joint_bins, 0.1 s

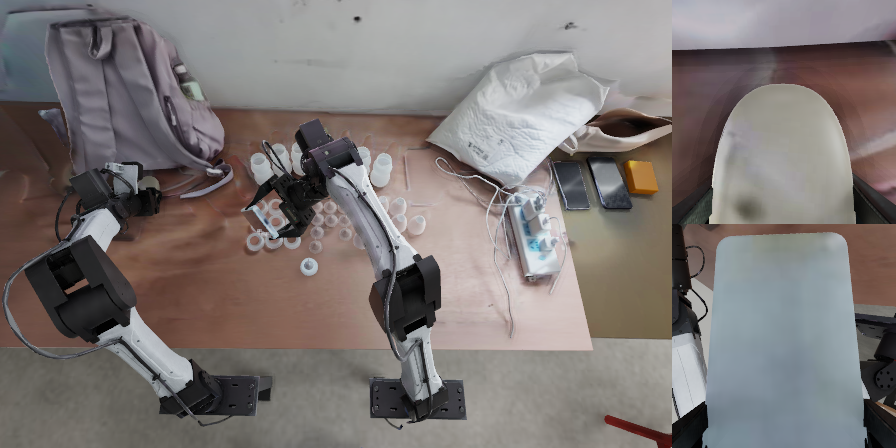R joints 27 126 124 -79 -59 64, 334 103 216, -32 80 -51, -64 -58 -50, 73. L joints 32 125 81 -10 18 23, 478 462 16, 65 3 -76, 5 -100 0, 58. Camera 66 -42 887, 36 0 -93, 2 -100 1

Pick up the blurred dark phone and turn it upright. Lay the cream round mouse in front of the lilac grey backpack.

128 128 128 128 128 128 82 128 128 128 128 128 128 44
